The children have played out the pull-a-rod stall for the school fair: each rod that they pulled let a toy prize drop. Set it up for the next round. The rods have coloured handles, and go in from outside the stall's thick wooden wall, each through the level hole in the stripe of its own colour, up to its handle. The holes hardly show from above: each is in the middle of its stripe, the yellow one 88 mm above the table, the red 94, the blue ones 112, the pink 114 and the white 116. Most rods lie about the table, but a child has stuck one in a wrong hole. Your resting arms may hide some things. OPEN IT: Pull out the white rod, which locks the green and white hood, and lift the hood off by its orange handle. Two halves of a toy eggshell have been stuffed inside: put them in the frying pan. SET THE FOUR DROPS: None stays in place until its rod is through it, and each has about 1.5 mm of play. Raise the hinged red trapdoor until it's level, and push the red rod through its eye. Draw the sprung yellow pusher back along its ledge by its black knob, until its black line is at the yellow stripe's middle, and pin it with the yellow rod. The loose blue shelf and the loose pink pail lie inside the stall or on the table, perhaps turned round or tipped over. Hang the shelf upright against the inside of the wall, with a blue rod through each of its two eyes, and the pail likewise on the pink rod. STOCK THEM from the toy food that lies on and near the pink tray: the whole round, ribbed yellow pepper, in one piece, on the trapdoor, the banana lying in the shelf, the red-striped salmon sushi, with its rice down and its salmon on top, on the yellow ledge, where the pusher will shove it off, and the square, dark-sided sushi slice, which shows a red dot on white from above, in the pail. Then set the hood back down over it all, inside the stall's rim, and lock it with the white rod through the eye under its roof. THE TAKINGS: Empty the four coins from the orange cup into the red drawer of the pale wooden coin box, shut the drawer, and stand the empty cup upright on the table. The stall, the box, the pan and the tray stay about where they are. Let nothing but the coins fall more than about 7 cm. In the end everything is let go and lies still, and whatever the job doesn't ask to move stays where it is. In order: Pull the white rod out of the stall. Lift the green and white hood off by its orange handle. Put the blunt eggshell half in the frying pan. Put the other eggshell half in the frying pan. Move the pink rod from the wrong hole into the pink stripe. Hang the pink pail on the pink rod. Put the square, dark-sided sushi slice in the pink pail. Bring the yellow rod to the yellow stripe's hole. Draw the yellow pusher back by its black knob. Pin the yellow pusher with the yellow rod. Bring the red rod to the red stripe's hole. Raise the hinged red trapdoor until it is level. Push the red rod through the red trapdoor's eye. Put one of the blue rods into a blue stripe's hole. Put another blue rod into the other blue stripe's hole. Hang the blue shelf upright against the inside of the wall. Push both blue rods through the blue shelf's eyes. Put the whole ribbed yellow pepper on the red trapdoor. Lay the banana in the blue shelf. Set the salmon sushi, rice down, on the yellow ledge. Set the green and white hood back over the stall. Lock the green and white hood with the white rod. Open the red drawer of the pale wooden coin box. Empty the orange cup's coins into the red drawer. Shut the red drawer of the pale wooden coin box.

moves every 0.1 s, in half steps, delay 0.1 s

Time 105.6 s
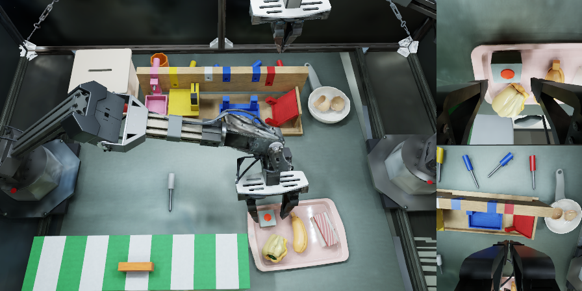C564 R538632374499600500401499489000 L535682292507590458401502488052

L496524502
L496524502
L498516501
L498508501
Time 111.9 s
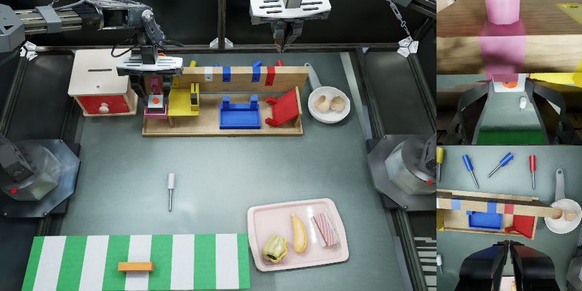C564 R538632374499600500401499490000 L464668362501594466400501500037

L498502496
L498502496
hold
L497502497
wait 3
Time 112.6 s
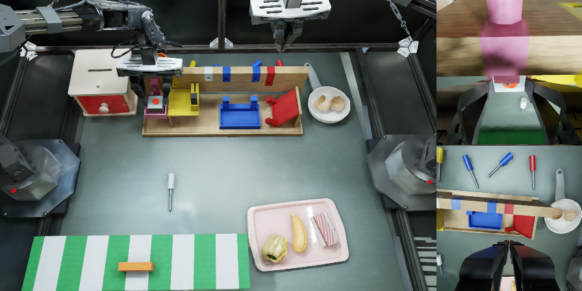C564 R538632374499600500401499490000 L464669362501594466400501500037

hold
L500500500501498502514
L500500500503498501507
hold
hold
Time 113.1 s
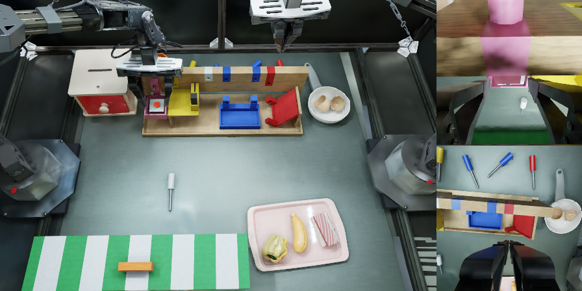C564 R538632374499600500401499490000 L464669362501594466400501499045

hold
hold
hold
hold
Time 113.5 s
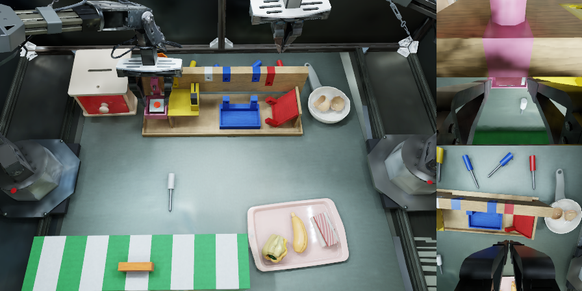C564 R538632374499600500401499490000 L464669362501594466400500499044

hold
L505466502501500497500
L508434507505500496500
L514410518506500495494
L519404527506502495494
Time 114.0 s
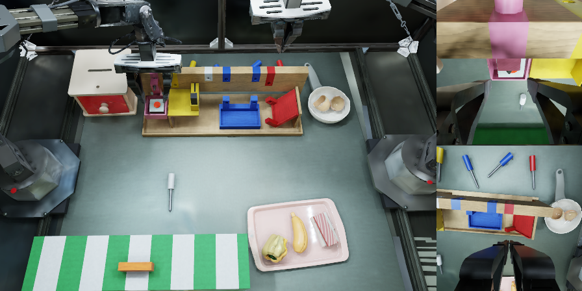C564 R538632374499600500401499490000 L464663362501594467400501499042

L538416566511508495492
L557430604515514495495
L565464635521514497500
L563490651524514496500
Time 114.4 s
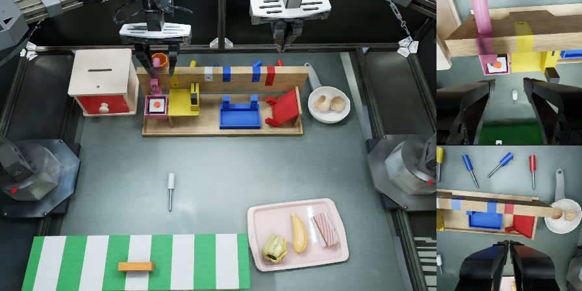C564 R538632374499600500401499490000 L472650373502596473400503505034

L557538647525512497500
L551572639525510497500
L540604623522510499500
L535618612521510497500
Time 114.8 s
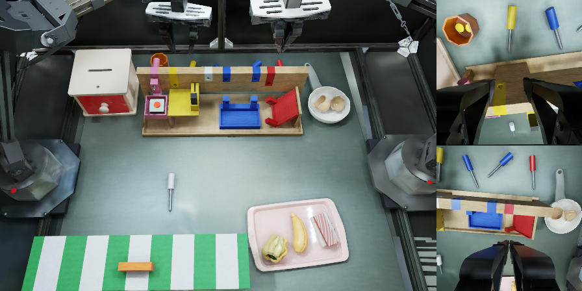C564 R538632374499600500401499490000 L482658396501599486401502513034

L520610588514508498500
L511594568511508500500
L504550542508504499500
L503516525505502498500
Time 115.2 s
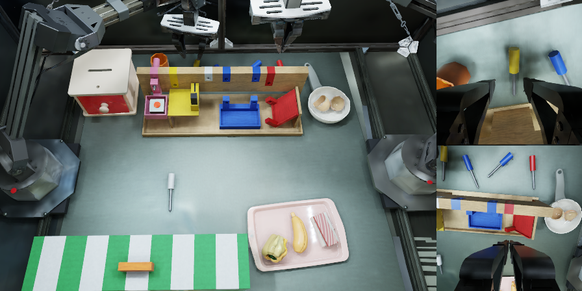C564 R538632374499600500401499490000 L485677408499600493402501519034

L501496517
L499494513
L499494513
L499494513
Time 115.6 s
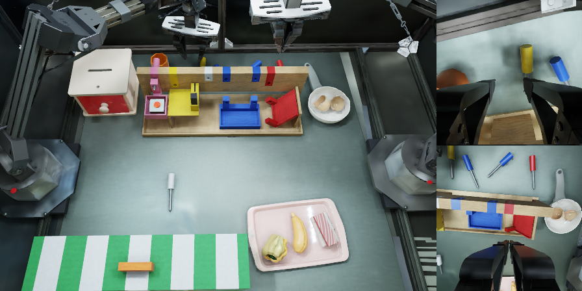C564 R538632374499600500401499490000 L485679409500600494402501519034

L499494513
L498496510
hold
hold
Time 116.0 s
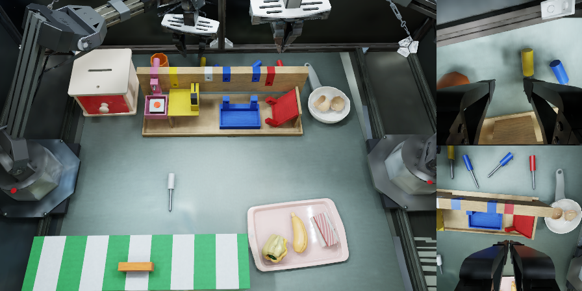C564 R538632374499600500401499490000 L485678411500600495402501519034

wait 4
L529504500500492500500
L556508503500482500500
L558528502498480501500
L548542500500484500500
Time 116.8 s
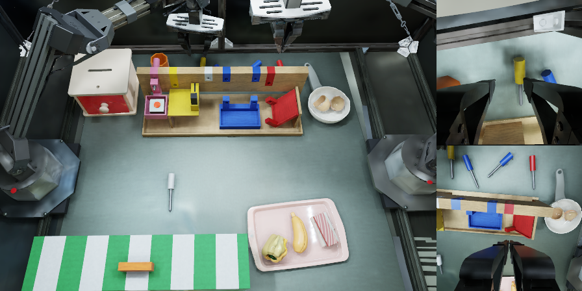C564 R538632374499600500401499490000 L488679413501600495401502514034

L525552493498490501500
L507550490497496503500
L497538503500498500500
L491530513502496499500
